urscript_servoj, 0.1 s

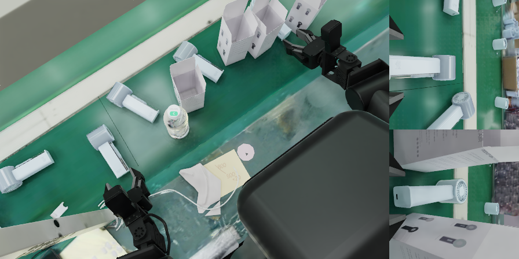R joints 27 -22 -14 -91 -21 6 14, 380 -430 44, 88 3 -47, 3 -100 1, 49. L joints 42 19 -5 -128 19 26 16, 315 236 85, 82 -1 -58, -1 -100 0, 67. Camera 173 91 950, 16 -11 -98, -58 -82 0
servoj([0.4654, -0.3798, -0.2388, -1.5913, -0.3630, 0.1006, 0.2498]) # right
rq_move(137) # right
servoj([0.7309, 0.3297, -0.0872, -2.2292, 0.3280, 0.4598, 0.2859]) # left
rq_move(95) # left

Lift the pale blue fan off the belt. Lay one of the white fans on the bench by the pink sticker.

rq_move(138) # right
servoj([0.7074, 0.3325, -0.0924, -2.2188, 0.3327, 0.4672, 0.2873]) # left
rq_move(96) # left
